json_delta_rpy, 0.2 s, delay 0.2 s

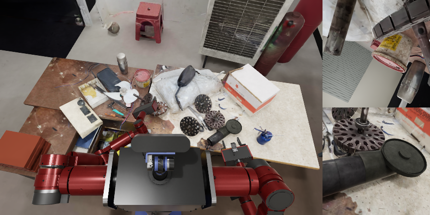R 286 -432 159, 92 0 -38, 12 -95 29, 78. L 573 77 136, 83 -16 -54, -14 87 -47, 78. Camera -141 4 1255, 52 -1 -85, 0 -100 1

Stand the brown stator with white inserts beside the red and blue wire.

{"left": {"position": {"x": 6.4, "y": -7.2, "z": -1.9}, "rotation": {"roll": 4.3, "pitch": -1.5, "yaw": -4.7}}}
